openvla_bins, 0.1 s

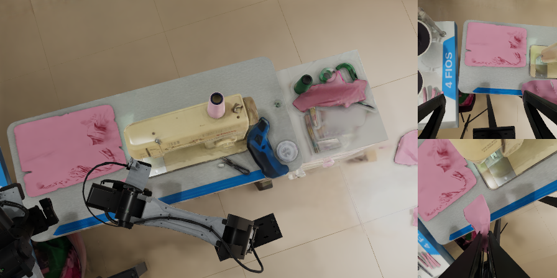R -217 149 1275, -16 -6 99, 95 28 17, 8. L -448 177 1157, -17 -30 94, 93 -36 5, 98. Camera 1487, 0 -17 -99

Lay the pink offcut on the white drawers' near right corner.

140 124 127 128 126 128 0 128 128 128 128 128 128 255
